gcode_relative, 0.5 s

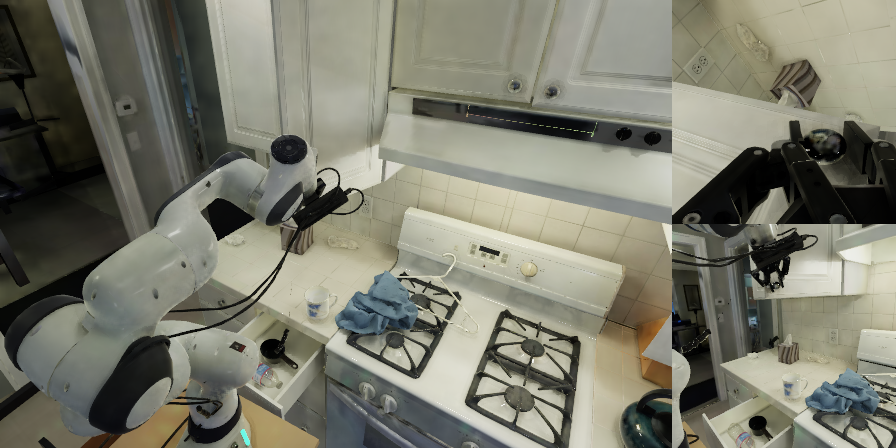R 416 -16 496, 61 32 -72, -75 54 -40, 33. Camera -342 -504 980, 76 39 -52, 46 -89 0

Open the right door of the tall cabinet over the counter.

G91 G1 X-3.5 Y-10.7 Z0.0 A-0.2 B0.1 C1.5 S0.0
